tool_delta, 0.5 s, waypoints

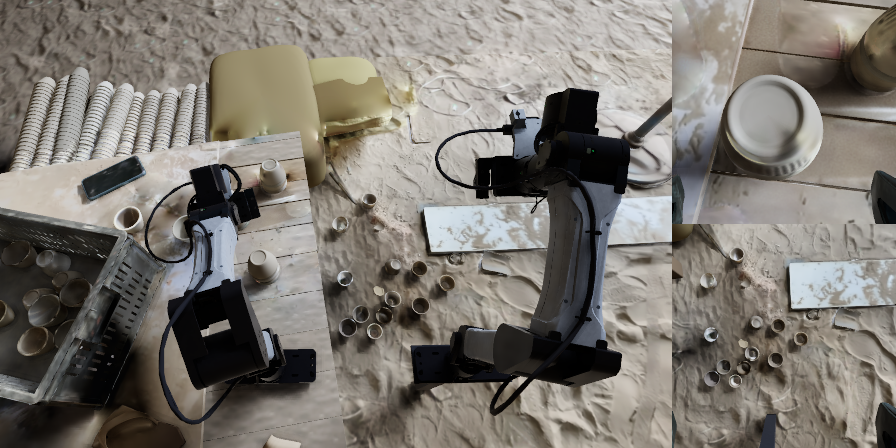R 297 585 393, -1 88 47, 100 0 2, 98. L -270 775 454, -19 79 58, 95 1 30, 93. Camera 892, -2 88 47, 100 2 0

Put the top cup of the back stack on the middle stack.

R500500500 L503498500500505500501
